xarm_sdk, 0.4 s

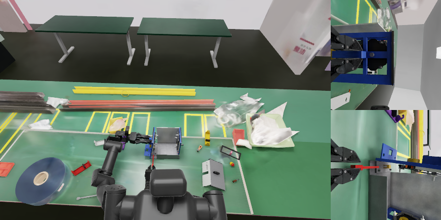R 348 115 48, 87 3 -49, 3 -100 0, 14. L 494 140 236, -1 -99 -14, -100 0 5, 18. Camera -105 0 1324, 64 2 -77, 4 -100 1
right.set_servo_cartesian([348.4, 115.5, 48.0, 179.6, -60.4, 2.1])
right.set_gripper_position(111)
left.set_servo_cartesian([494.4, 139.9, 236.1, 160.8, -81.5, -71.2])
left.set_gripper_position(142)

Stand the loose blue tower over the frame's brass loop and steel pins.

right.set_servo_cartesian([348.3, 115.4, 47.7, 179.7, -60.4, 2.0])
right.set_gripper_position(0)
left.set_servo_cartesian([513.4, 125.3, 237.7, 165.5, -87.0, -74.5])
left.set_gripper_position(25)
